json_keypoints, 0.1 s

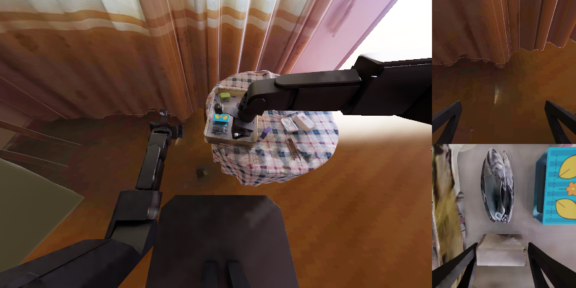R 500 -52 32, 3 21 -98, 99 -16 0, 58. L 616 265 -82, 86 8 -51, 1 -99 -14, 99. Base. Camera 219 28 418, 50 0 -87, 0 -100 0
{"right": {"points": [495.8, -76.7, 149.8, 461.1, -45.3, 32.6, 538.2, -57.9, 32.4]}, "left": {"points": [513.4, 255.2, -20.9, 617.1, 206.1, -90.1, 615.4, 324.3, -73.6]}, "base": [0.0, 0.0, 0.000]}

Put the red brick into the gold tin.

{"right": {"points": [493.7, -77.1, 151.5, 455.7, -47.8, 34.9, 532.5, -60.7, 32.6]}, "left": {"points": [513.3, 255.2, -21.0, 617.0, 206.2, -90.4, 615.2, 324.3, -73.8]}}
